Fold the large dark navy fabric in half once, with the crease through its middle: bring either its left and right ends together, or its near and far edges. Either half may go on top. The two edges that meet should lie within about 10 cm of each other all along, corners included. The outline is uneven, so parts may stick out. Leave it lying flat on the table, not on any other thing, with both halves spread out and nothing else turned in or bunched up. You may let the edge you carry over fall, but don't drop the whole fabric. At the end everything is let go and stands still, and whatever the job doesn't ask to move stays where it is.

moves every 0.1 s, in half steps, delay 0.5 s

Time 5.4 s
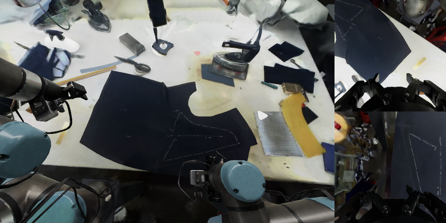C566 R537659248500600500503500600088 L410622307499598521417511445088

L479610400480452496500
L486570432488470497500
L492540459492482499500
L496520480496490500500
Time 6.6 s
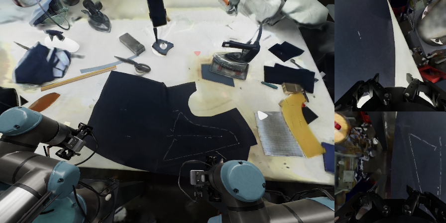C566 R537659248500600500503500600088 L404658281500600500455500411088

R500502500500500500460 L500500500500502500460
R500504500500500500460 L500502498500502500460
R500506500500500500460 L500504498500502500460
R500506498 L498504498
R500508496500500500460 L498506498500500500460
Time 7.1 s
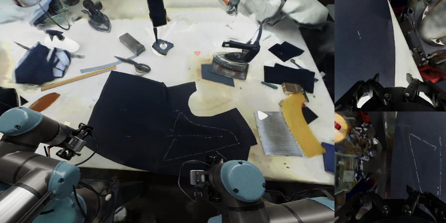C566 R537659248500600500503500600088 L404659281500600500455500411088

R500510496500500500474 L498506498500500500473
R500510496500500500489 L498508498500500500487
R500508496500500500490 L498506498500500500490
R500508496500500500495 L500506498
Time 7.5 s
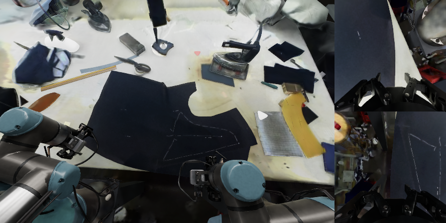C566 R537659248500600500503500600063 L404659281500600500455500411065

R500508496 L500506498
R500510496 L500506498
R500508496 L500506498
R500508498 L500506498
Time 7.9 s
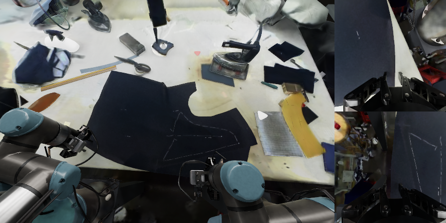C566 R537660248500600501503499600038 L404660281500600500454500411038

R500508498 L500506498
R500510498 L500508498
R500508498 L500506500
R500508498 L500506500
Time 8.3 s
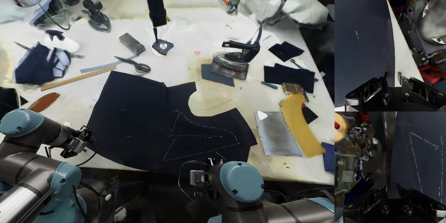C566 R537660248500600501503499600038 L404660280500600500454500411038

R500508496 L498506500
R500510496 L498508500
R500508496 L498506500
R500508498 L498506500
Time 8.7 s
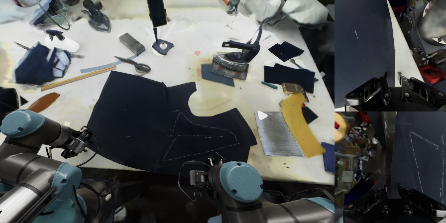C566 R537661248500600501503499600038 L404661280500600500454500411038

R500500500 L500500500
hold
hold
L500496500
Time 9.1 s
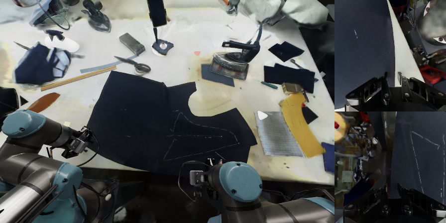C566 R537662248500600501503499600038 L404662281500600500454500411038

L500494500
L500492500
L500494502
L500494502
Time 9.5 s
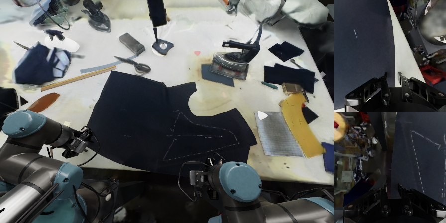C566 R537662248500600501503499600038 L404662281500600500454500411038

L500496502
L500496502
R500498500 L498494502
R500498500500500500463 L498496500500500500463
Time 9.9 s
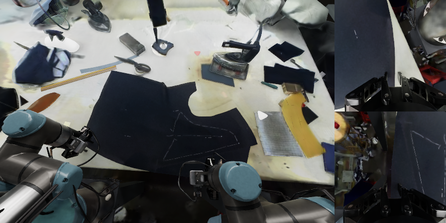C566 R537662248500600500503500600038 L404661280500600500454500411038

R500500500500500500463 L498498500500500500463
R500500500500500500463 L500500500500500500463
hold
R500502500500500500472 L500502500500500500473
